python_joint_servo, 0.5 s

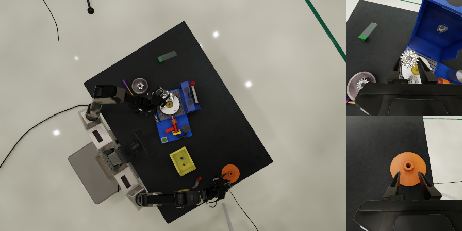R joints -31 108 -63 -40 26 -2, 508 -506 47, 82 -2 -57, -3 -100 -1, 50. L joints -38 91 -64 -17 42 -18, 452 176 152, 80 11 -59, 18 -98 7, 43. Camera 382 -31 1459, 3 5 -100, 85 -52 0
right.servo_j([-0.536, 1.889, -1.095, -0.706, 0.446, -0.039])
right.gripper.move(0.050)
left.servo_j([-0.671, 1.594, -1.118, -0.291, 0.726, -0.312])
left.gripper.move(0.043)

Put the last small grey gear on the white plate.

left.servo_j([-0.904, 1.793, -1.314, -0.321, 1.006, -0.433])
left.gripper.move(0.000)
